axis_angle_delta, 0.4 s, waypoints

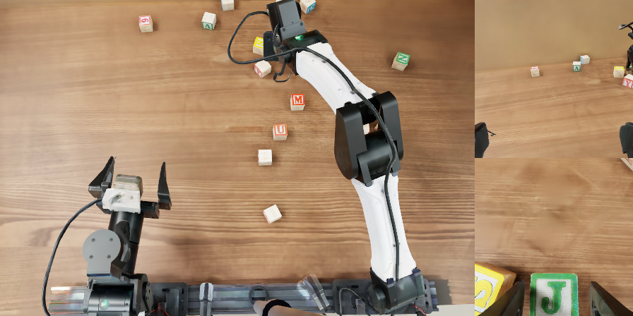R 605 -72 32, 61 0 -80, 2 -100 1, 45. L 243 232 181, 99 -11 -8, -12 -99 -7, 94. Camera 21 46 902, 31 0 -95, -2 -100 0

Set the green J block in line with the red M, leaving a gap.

right position: 0.2 0.0 -0.4; rotation: 0.49 0.84 0.24 0.8; gripper: 4.4
left position: 0.0 0.0 0.1; rotation: -0.11 -0.96 -0.24 0.1
